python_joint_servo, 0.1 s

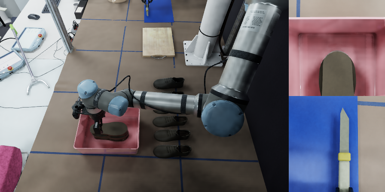R joints 56 -95 87 -40 134 -42, 420 -582 31, -2 22 -97, 100 5 -1, 17. L joints -75 -106 -75 -106 -134 -24, 616 681 133, 0 0 -100, 2 -100 0, 88. Camera 382 1123 1031, 2 -57 -82, -100 -3 -1
right.servo_j([0.983, -1.664, 1.510, -0.705, 2.347, -0.728])
right.gripper.move(0.017)
left.servo_j([-1.305, -1.845, -1.313, -1.842, -2.337, -0.416])
left.gripper.move(0.088)

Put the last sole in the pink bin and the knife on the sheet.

right.servo_j([0.971, -1.661, 1.490, -0.677, 2.336, -0.701])
right.gripper.move(0.000)
